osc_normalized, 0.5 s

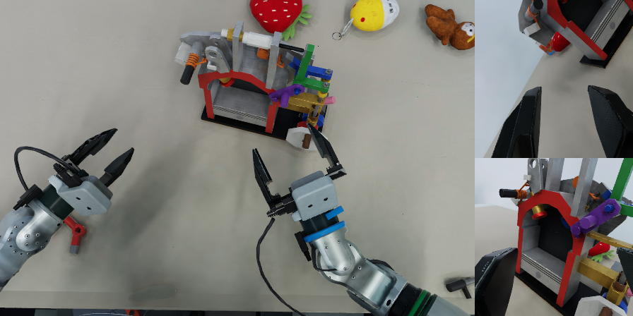R 303 -108 144, 91 39 12, 36 -91 20, 81. L 315 134 115, 78 -63 -6, -44 -47 -77, 36. Camera 80 -42 663, 36 0 -93, 0 -100 0

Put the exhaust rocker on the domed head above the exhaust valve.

[-0.135, -0.114, 0.256, 0.146, 0.106, 0.137, -1.00, -0.194, 0.220, -0.103, -0.084, 0.359, 0.123, -0.08]
